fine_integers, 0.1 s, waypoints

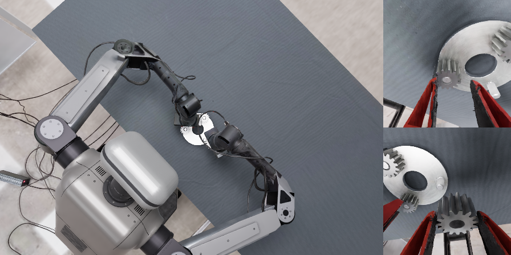R 311 -105 115, -20 5 -98, -29 -96 1, 42. L 300 11 60, -18 -16 -97, 67 -75 0, 36. Camera 267 -36 1303, 3 3 -100, 71 -70 1
31070,-10490,11454,-30674,4512,3213,4201,30027,1132,5973,28344,10813,-3445,3620

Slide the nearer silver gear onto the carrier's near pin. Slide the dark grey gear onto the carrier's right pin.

31083,-9869,11028,-30678,4474,3236,2911,30763,1620,6291,27976,11398,-3571,3080
